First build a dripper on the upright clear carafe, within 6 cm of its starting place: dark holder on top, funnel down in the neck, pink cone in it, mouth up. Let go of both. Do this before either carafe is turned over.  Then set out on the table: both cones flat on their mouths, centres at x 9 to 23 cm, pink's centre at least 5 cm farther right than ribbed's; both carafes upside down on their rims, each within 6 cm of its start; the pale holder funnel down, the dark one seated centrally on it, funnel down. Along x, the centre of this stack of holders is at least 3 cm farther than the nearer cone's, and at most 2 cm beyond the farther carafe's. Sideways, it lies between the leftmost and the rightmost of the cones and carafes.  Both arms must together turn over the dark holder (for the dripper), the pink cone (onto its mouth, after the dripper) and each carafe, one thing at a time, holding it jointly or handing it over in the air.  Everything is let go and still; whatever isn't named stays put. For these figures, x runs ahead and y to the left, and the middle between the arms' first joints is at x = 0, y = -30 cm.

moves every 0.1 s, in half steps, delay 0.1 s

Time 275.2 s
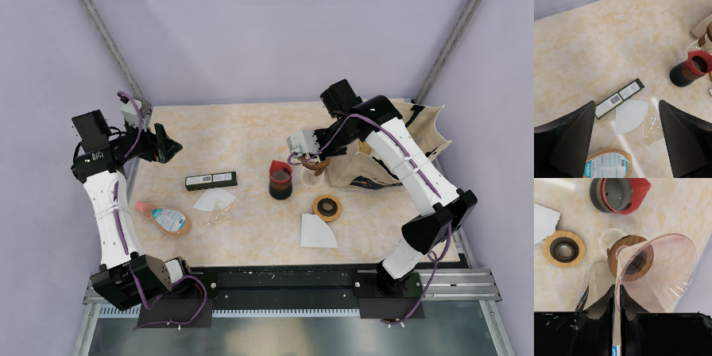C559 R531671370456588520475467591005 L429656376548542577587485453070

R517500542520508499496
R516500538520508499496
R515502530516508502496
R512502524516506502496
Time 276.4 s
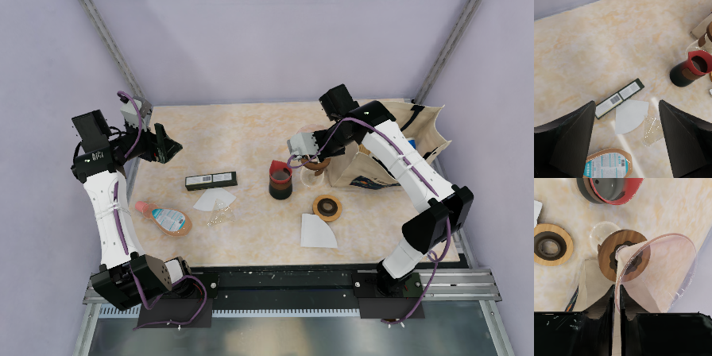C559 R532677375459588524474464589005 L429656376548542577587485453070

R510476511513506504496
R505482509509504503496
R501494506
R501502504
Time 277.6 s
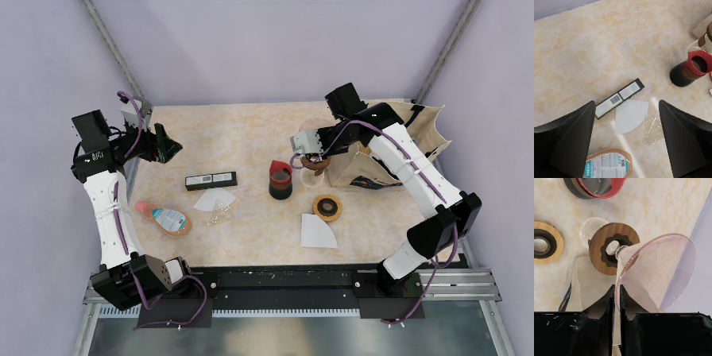C559 R534674376458585530477458588005 L429656376548542577587485453070

hold
hold
hold
hold
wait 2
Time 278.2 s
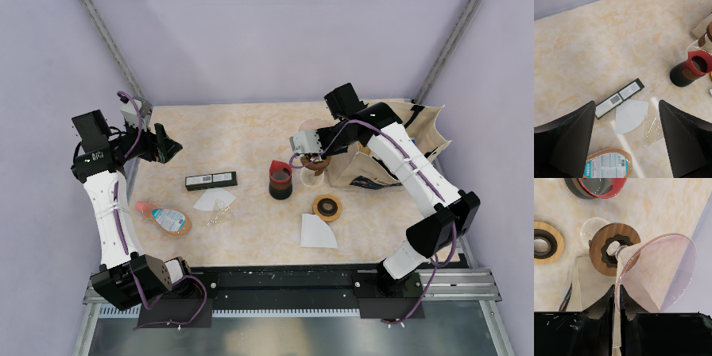C559 R533674376458586530477458588005 L429656376548542577587485453070

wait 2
R502500498
R504504499502500500496
R506514499
R508524501
R508532501
R506528501
R504514501508500501496
R502506502510500502496
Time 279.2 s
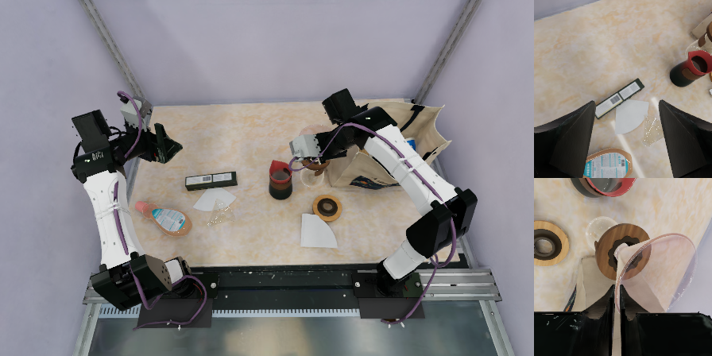C559 R534680376460587527477462589005 L429656376548542577587485453070

R502504502510500502496
R504506499509498503496
R502504500509498503496
R504506499506498501496
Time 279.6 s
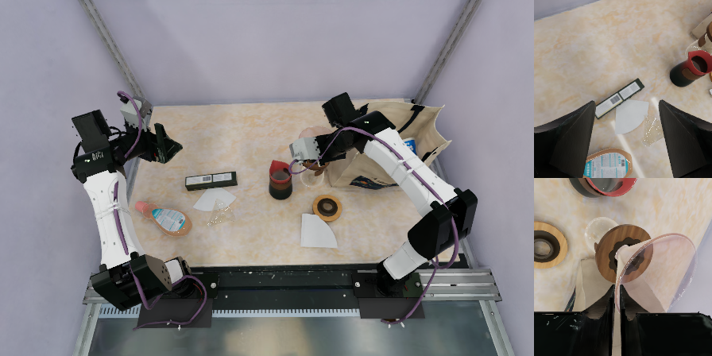C559 R534683377459587528477460589005 L429656376548542577587485453070

R502506498506498501496
R502506498
R504506497
R503504495
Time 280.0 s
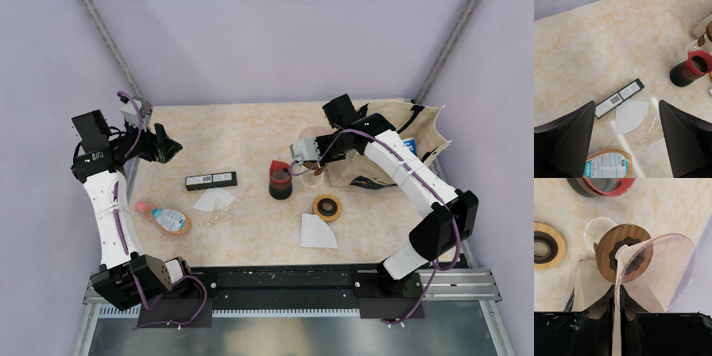C559 R534683377459586530477459588005 L429656376548542577587485453070

R503504495
R503504495
R503504495
R503504495
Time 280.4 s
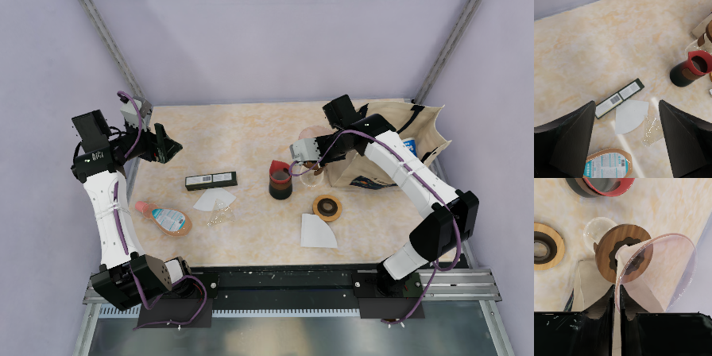C559 R534683377458586531478458588005 L429656376548542577587485453070

R503504495
R502502498
hold
hold
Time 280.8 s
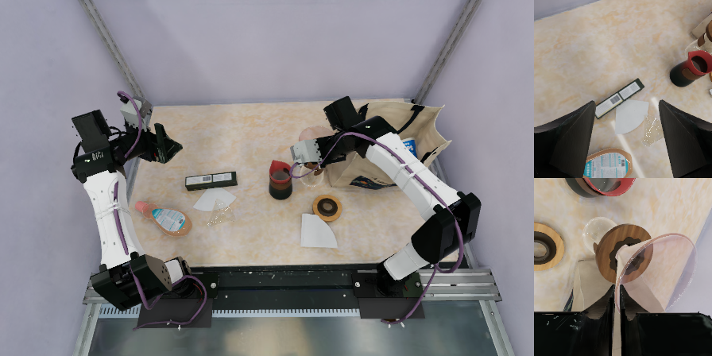C559 R534683377458585531477457587005 L429656376548542577587485453070

hold
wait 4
R502502498500500500540 L510498484497502496500
R502500498500500500540 L522496470493504493500
R502500498498500500538 L538492446488508486500
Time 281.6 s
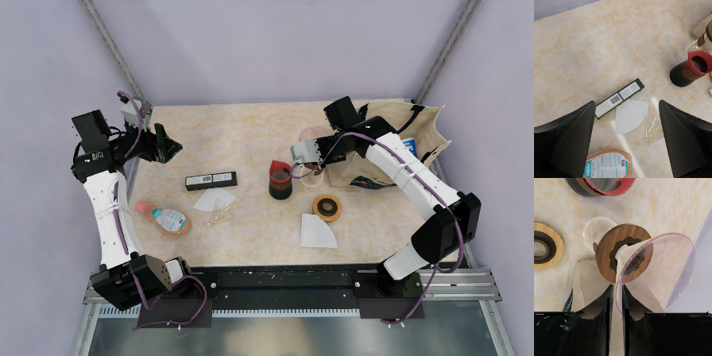C559 R534683377458585531477457587041 L429656375548542577587485453070

R502500498498500500507 L553488423483510480500
R502498498 L558486418483512478500
R504492497 L564486413480514477500
R507486495 L567488411478514475500
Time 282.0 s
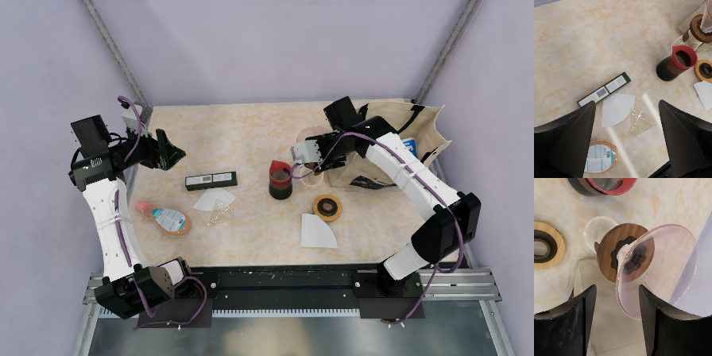C559 R535684376459586530477458588047 L435654366553543574585478452070

R509480495 L569492410476516473500
R513466492 L571490406476516473500
R517452491 L574488404475516471500
R517440491505500505500 L573488406475516471500
